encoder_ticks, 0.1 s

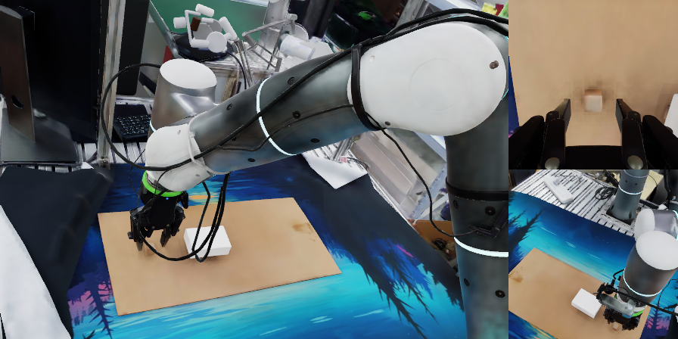R joints 33 -38 0 101 0 49 26, 596 246 37, -1 0 -100, 10 -100 0, 48. Camera -45 476 812, 68 -45 -58, -34 -89 29
2418,1620,2043,3200,2051,2605,2348,48

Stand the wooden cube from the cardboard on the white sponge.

2417,1615,2042,3201,2051,2612,2346,48
